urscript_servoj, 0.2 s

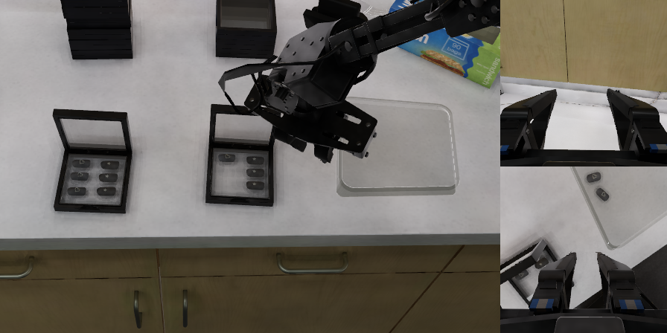R joints 19 36 18 -36 37 88, 414 -230 70, 17 -33 -93, -67 -73 13, 28. L joints 5 -57 66 1 -16 0, 292 313 488, 99 7 10, 7 -100 -2, 65. Camera 1 0 701, 53 -19 -83, -21 -97 9
servoj([0.3382, 0.6366, 0.3111, -0.6308, 0.6544, 1.5433]) # right
rq_move(147) # right
servoj([0.0813, -0.9943, 1.1474, 0.0142, -0.2750, 0.0050]) # left
rq_move(0) # left

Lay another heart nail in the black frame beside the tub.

servoj([0.1776, 0.6846, 0.1598, -0.3586, 0.7691, 1.3916]) # right
rq_move(152) # right
